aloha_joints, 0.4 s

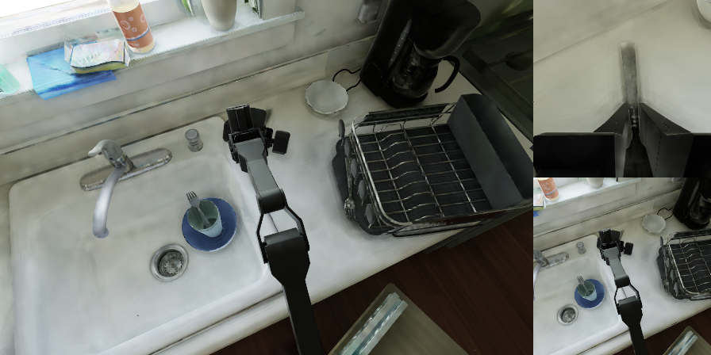R joints -27 155 127 -16 24 21, 564 -362 14, 41 -66 -63, -85 -53 0, 7. Camera 150 -1 750, 34 -32 -88, -68 -73 0
[-0.466, 2.698, 2.220, -0.277, 0.419, 0.359, 0.09]

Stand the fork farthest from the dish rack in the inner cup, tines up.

[-0.437, 2.491, 2.028, -0.334, 0.407, 0.276, 0.00]
